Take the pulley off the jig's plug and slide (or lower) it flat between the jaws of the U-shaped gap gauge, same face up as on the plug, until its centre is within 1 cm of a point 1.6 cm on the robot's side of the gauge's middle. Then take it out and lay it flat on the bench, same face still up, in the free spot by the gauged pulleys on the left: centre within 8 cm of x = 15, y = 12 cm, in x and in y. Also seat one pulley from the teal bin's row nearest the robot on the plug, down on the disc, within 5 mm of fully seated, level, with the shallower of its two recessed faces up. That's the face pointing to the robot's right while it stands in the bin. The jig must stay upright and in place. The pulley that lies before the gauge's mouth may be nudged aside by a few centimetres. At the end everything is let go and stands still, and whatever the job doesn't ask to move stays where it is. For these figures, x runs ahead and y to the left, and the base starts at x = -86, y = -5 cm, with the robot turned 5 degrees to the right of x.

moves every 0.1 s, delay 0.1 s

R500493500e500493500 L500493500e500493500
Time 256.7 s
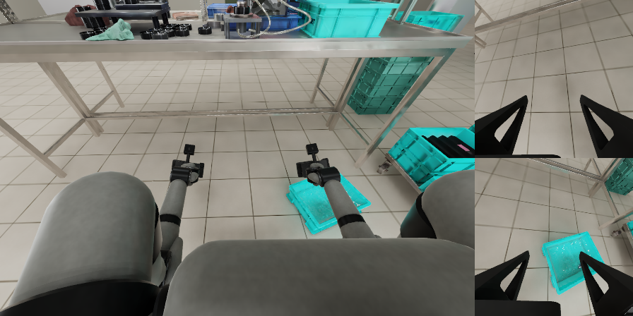C546 R587652386514563576597477501089e576601267 L443653384486566574598520501089e456601267

R502489499e500486500 L502489498e501487500
R502483498e500481500 L502484498e501481500
R502480499e500479500 L501480499e500479500
R502480499e500478500 L501480500e500478500
R502480499e500478500 L501480499e500478500
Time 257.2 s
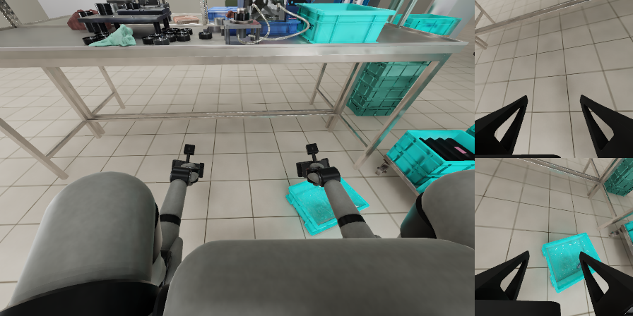C546 R587652386514563576597477501089e576602267 L443653384486566574598520501089e456602267

R502479499e500478500 L501480499e501478500
R502479499e500478500 L500480499e501479500
R502479499e500478500 L501479499e500478500
R502480499e500478500 L502480499e500478500
R502480499e500478500 L501480499e501479500
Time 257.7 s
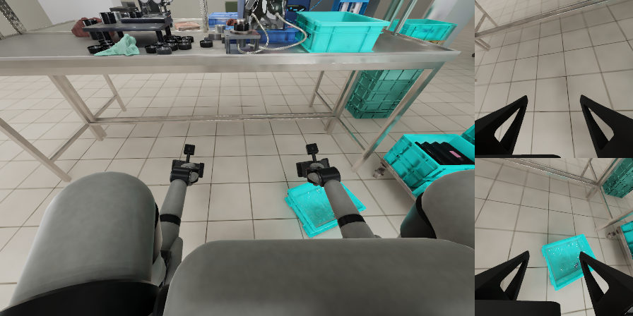C546 R587652386514563576597477501089e576602267 L443653384486566574598520501089e456602267

R502479499e500478499 L500480499e500479500
R502479499e500478500 L501480499e500479500
R502479499e500478500 L501480499e501478500
R502479499e500478500 L501480499e501478500
R502479499e500478500 L502480499e500478500
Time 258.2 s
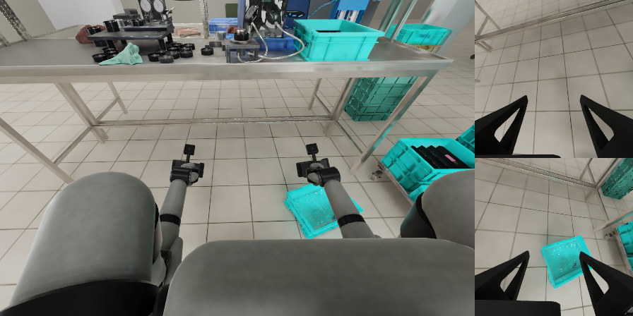C546 R587652386514563576597477501089e576602267 L443653384486566574598520501089e456602267

R502479499e500478500 L501479499e500479500
R501479500e500478500 L501479499e501479500
R501479500e500478500 L501480499e501479500
R501478500e500478500 L501480499e500478500
R500478499e500478500 L501480499e500478500
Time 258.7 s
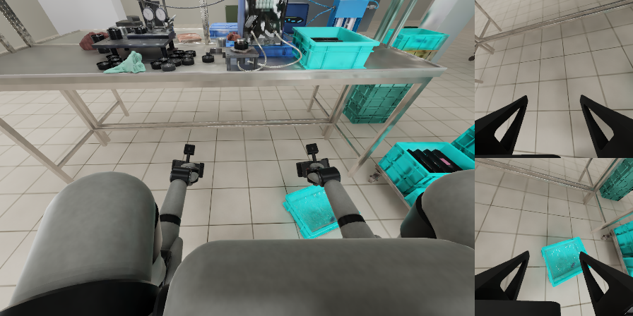C546 R587652386514563576597477501089e576602267 L443653384486566574598520501089e456602267

R500478499e500478500 L501480499e501478500
R501479500e500478500 L501480499e501478500
R501479500e500478500 L501480499e500479500
R500478500e500478500 L501479499e500479500
R501479499e500478500 L501480499e501479500
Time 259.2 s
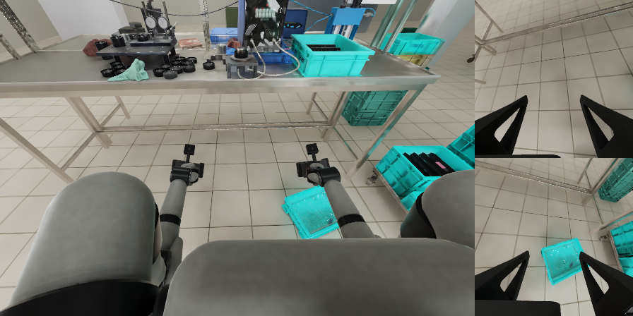C546 R587652386514563576597477501089e576601267 L443653384486566574598520501089e456602267

R501479500e500478500 L501480499e500478500
R500478500e500478500 L501480499e500478500
R500478500e500478500 L501480499e500478500
R501478500e500478500 L501480499e500478500
R501479499e500478500 L500480499e500478500
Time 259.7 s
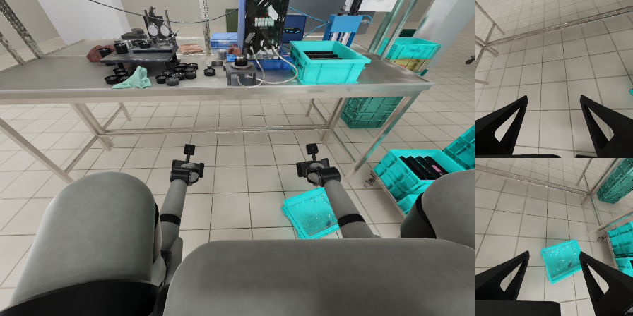C546 R587652386514563576597477501089e576602267 L443653384486566574598520501089e456602267

R500479499e500478500 L500480499e500479500
R500478500e500478500 L501480499e501479500
R501478500e500478500 L501480499e501479499
R501478500e500478500 L501480499e500478500
R500479499e500478500 L501480499e500478500
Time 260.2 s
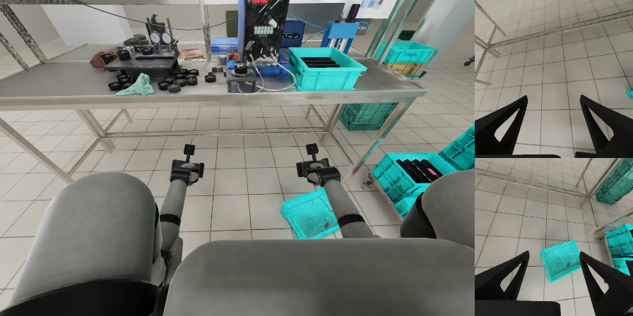C546 R587652386514563576597477501089e576602267 L443653384486566574598520501089e456602267

R500479500e500478500 L501479499e501478500
R500479500e500478500 L501479499e501479500
R500478500e500478500 L501480499e501479500
R501478499e500478500 L502480499e500478500
R501478500e500478500 L502480499e500478500
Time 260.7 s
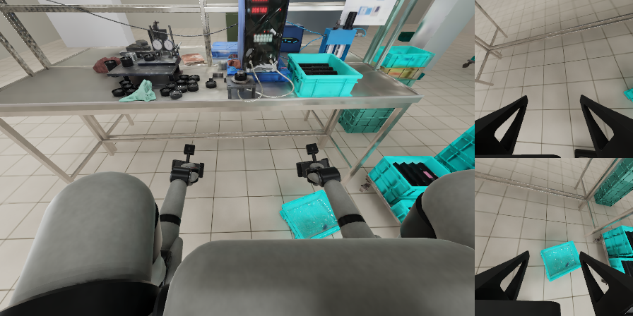C546 R587652386514563576597477501089e576602267 L443653384486566574598520501089e456602267

R501479500e500478500 L501480499e501478500
R500479500e500478500 L500480499e501478500
R500479499e500478500 L501480499e500478500
R501479499e500478500 L502480499e500478500
R500478500e500478500 L501480499e501479500
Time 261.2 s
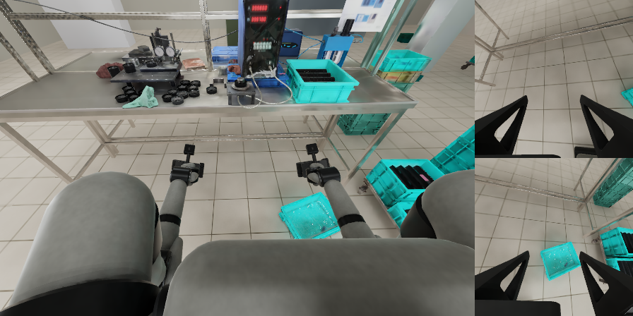C546 R587652386514563576597477501089e576602267 L443653384486566574598520501089e456602267

R500478500e500478500 L500480499e500479500
R501479500e500478500 L501480499e500479500
R500479500e500478500 L501480499e501478500
R500478500e500478500 L501480499e501478500
R501482499e500482500 L501484499e501482500
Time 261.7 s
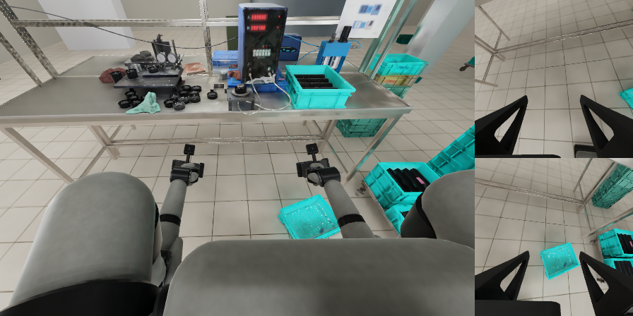C546 R587652386514563576597477501089e576602267 L443653384486566574598520501089e456602267

R501490499e500490500 L502491499e500490500
R501497500e500495500 L501497499e501495500
Re499496500 Le501496500
Re499497500 Le501497500
Re499497500 Le501497500
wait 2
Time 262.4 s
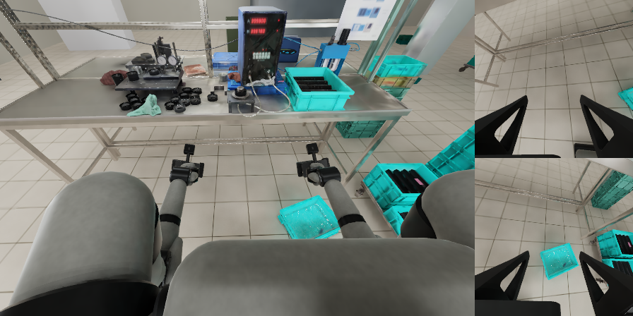C546 R587651386514563577597477501089e577601267 L443653384486566574598520501089e456602267

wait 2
R501494499499500502500 L502496498499502500500
R503488498497500503500 L505493496499504500500
R507474498495499505500 L511486491498508501500
R510465499494498507500 L516484485496512501500
R514447500492497510493 L520477480495516501500
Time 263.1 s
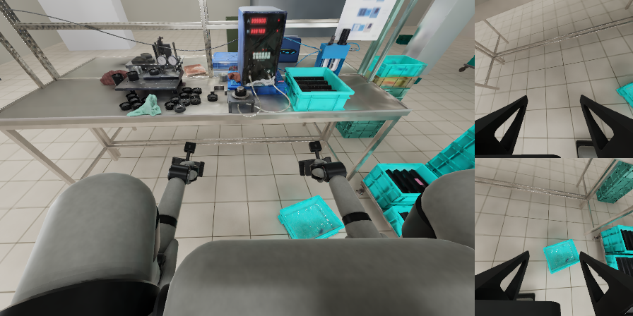C546 R588647384510569572599483503089e579600268 L446648383490567574597521494089e452601265

R516437498489497512493 L520472478494518502500
R518431499488497512491 L522469477494519502500
R516432500489497513500 L521470477494519502500
R517434496488497514492 L521470476493520502500
R520434492487497514495 L523469476493520503500
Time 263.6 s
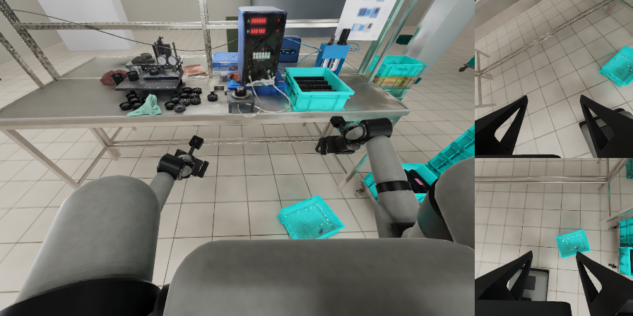C546 R595619381488583555599508509076e593586277 L457633372511574566590521462089e437594259

R526444483487498513493 L523464478494520503500
R529450477488498512500 L523461479494521503500
R538462462486499510492 L522463477494521503500
R541467453486499511495 L522464477494521503500
R541471449486499512492 L523464477494520502500
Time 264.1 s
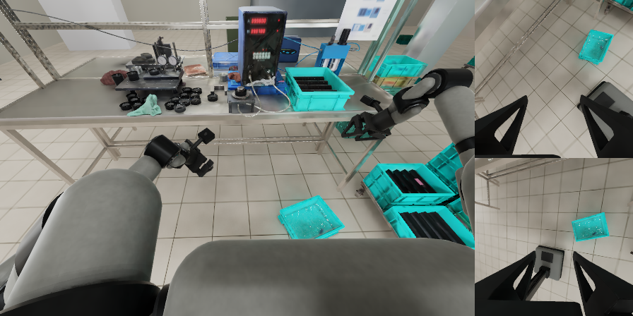C546 R605596369463588532593535510064e612555280 L470617360529582550569518430089e422578261

R540474450487499512495e516421476 L522464477494520503500
R542471452489499510492 L522463478494520503500e482447515
R542466453490499510500 L522462478494520503500e485444515
R533470462492499509495 L520461481496520503500
R524478470493499508500 L520461482496519502500
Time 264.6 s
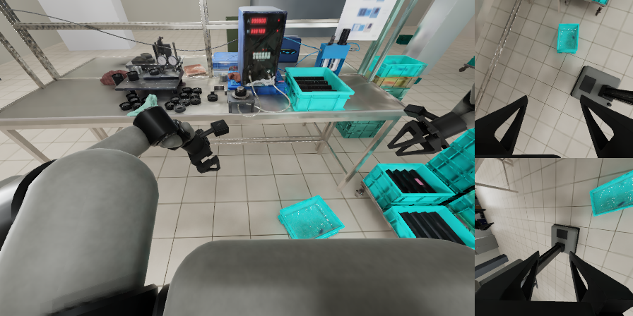C546 R622587342443582508582558500053e618525271 L482600348540588527541510409089e414556267

R515485481496498505500 L521464479495519502500
R508486491499498503500 L522462480496520502500e501456510
R500483505503498502500 L519466484497517502500e503459508
R498488508503498501500e485486512 L513470489498513502500
R498494506e489492510 L507480495499508501500
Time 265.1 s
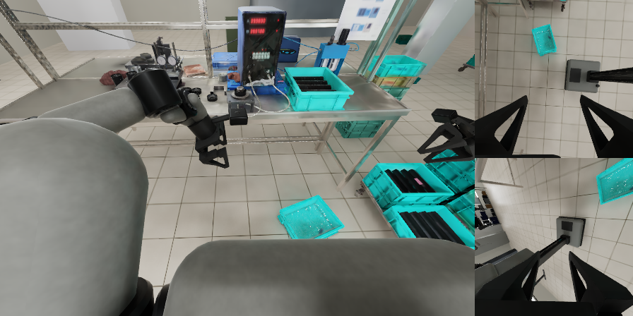C546 R630582333437578502578563495051e612514272 L493584336543590506509502400089e413538272

R498496505 L507488496499506500500
R498496505 L503494500499503501500e502487501
R499497503 L502497501e502489501
L500495505
L500497504
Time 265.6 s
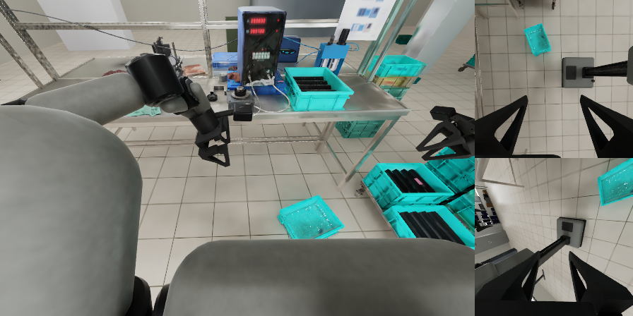C546 R629582334437577502577563497051e609512275 L494581334541591499502498400089e414532273

L500498504
L500498503
L500498503
L500498502
hold
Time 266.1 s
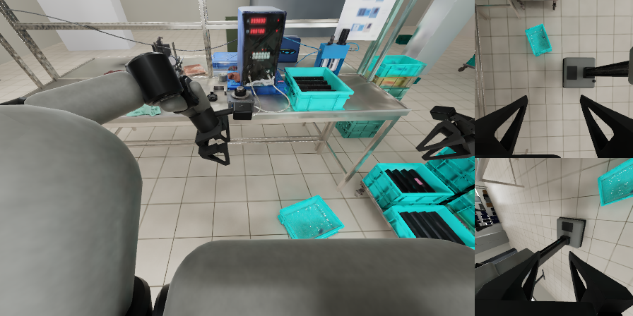C546 R629582334437577502577563497051e608512275 L494580335541591500502499400089e414532273

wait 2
B505500500
B510499500
B515499500
B518499500
B520498500
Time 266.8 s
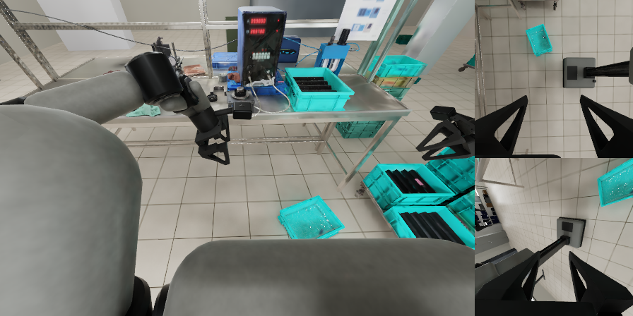C546 R629582334437577502577563497051e608512275 L494580335541591500502499400089e414532273

B520498500
B520498501
B520498501
B520498500
B520498500
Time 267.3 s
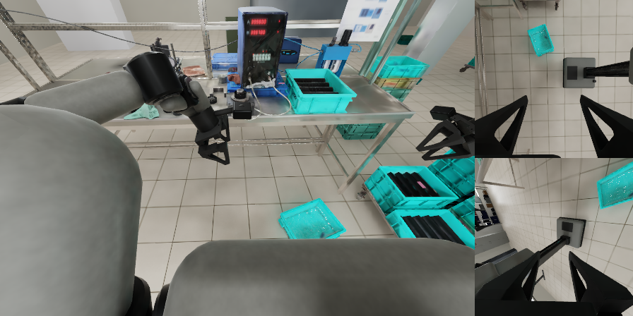C546 R629582334437577502577563497051e608512275 L494580335541591500502499400089e414532273

B520498501
B520498501
B520497501
B520497501
B520497500
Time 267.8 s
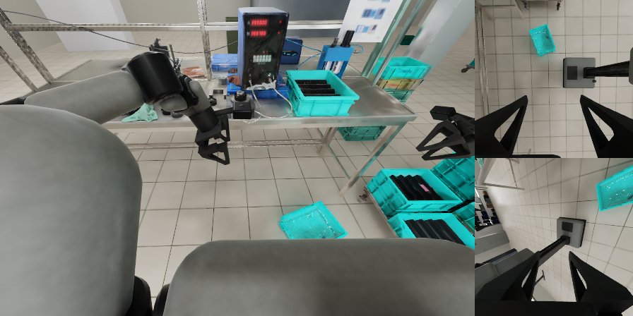C546 R629582334437577502577563497051e608512275 L494580335541591500502499400089e414532273

B520498500
B520498501
B520498501
B520498500
B520498500
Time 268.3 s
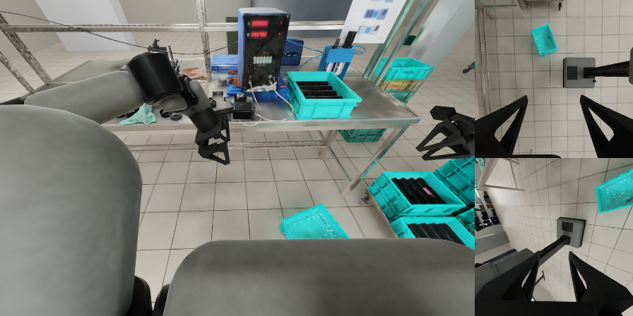C546 R629582334437577502577563497051e608512275 L494580335541591500502499400089e414532273

B520498501
B520497501
B519497501
B519497501
B519498500
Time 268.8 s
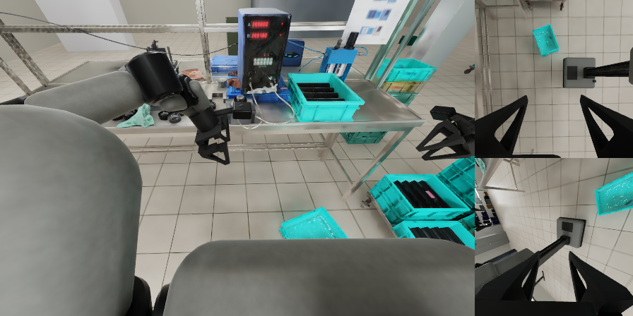C546 R629582334437577502577563497051e608512275 L494580335541591500502499400089e414532273

B520498500
B520498501
B520498501
B520498500
B520498501
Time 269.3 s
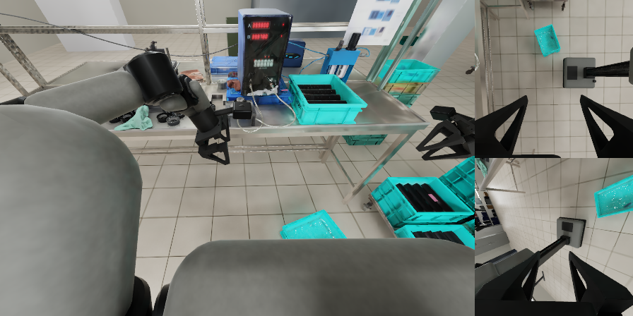C546 R629582334437577502577563497051e608512275 L494580335541591500502499400089e414532273

B520497501
B520497501
B520497501
B520498500
B520498500
